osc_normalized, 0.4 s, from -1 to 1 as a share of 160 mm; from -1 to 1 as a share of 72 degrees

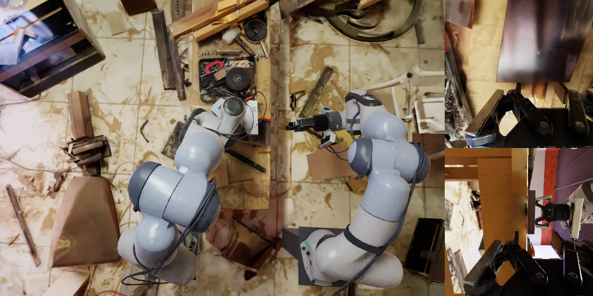R 499 -160 8, -15 99 0, 0 0 100, 60. L 476 92 12, 0 0 -100, -100 -6 0, 60. Camera 190 114 1316, 15 1 -99, 4 -100 0

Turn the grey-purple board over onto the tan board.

[0.000, 0.000, 0.000, 0.000, 0.000, 0.000, -0.36, -0.022, -0.081, 0.012, 0.005, -0.001, 0.031, -0.37]
